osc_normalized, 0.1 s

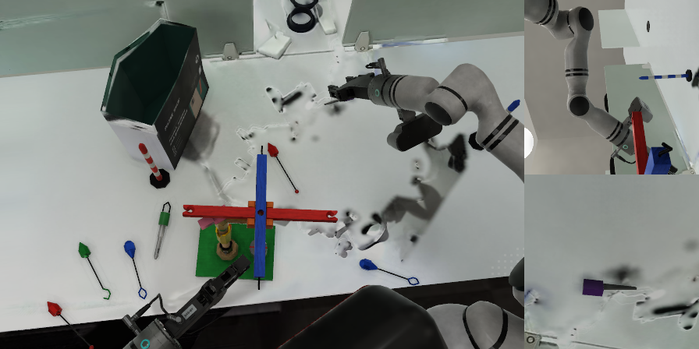R 468 -391 147, 64 0 -76, 8 100 6, 40. L 249 4 295, 17 -99 -4, 5 5 -100, 28. Camera 124 49 1017, 30 -20 -93, -57 -82 0

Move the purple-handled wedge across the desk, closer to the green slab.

[0.016, -0.077, -0.071, -0.029, -0.005, -0.066, -0.29, 0.000, 0.000, 0.000, 0.000, 0.000, 0.000, 0.10]
